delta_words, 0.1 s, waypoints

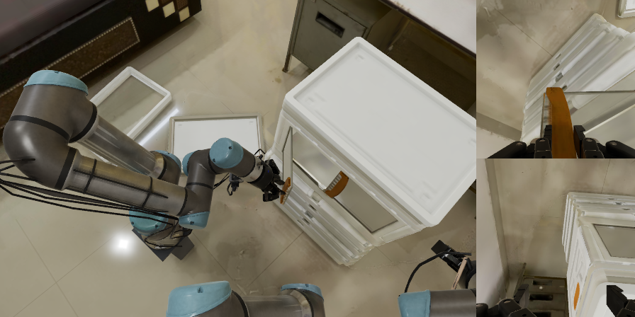R 488 735 83, 33 87 36, -74 0 67, 87. L 138 984 343, 57 82 -2, 8 -3 100, 28. Camera 1572, 0 91 41, 100 0 0

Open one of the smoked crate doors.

R open 1 L left 44 down 1 away 13 cw 15 close 28
